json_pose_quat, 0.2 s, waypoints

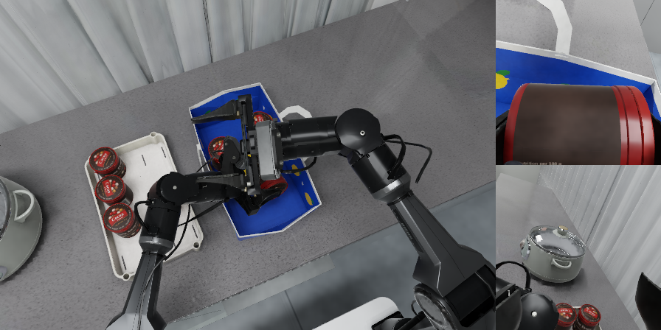R 399 -28 349, 33 94 -10, 88 -27 38, 79. L 398 -142 132, -2 -88 -47, -99 -5 14, 75. Camera 162 -7 793, 39 -15 -91, -39 -92 -1
{"right": {"position": [0.399, -0.028, 0.349], "rotation": [0.273, -0.509, -0.537, -0.615], "gripper": 0.079}, "left": {"position": [0.398, -0.142, 0.132], "rotation": [0.395, 0.646, -0.563, 0.331], "gripper": 0.075}}

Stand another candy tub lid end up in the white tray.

{"right": {"position": [0.399, -0.029, 0.349], "rotation": [0.277, -0.506, -0.538, -0.614], "gripper": 0.080}, "left": {"position": [0.415, -0.078, 0.184], "rotation": [0.480, 0.694, -0.435, 0.314], "gripper": 0.064}}
